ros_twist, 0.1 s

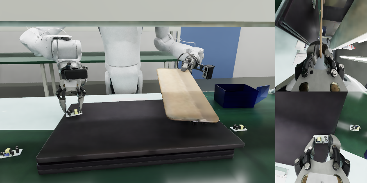R 510 -180 90, 60 14 -79, 31 -95 7, 44. L 302 290 173, 82 -55 -16, 20 0 98, 5. Camera 1114 -11 353, -94 10 -31, 10 99 0

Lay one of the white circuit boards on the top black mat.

right_twist: {linear: {x: -0.010, y: 0.018, z: -0.057}, angular: {x: 0.00, y: 0.00, z: 0.00}}
right_gripper: {position: 0.005}
left_twist: {linear: {x: 0.032, y: -0.117, z: -0.075}, angular: {x: 0.00, y: -0.14, z: 0.00}}
left_gripper: {position: 0.000}
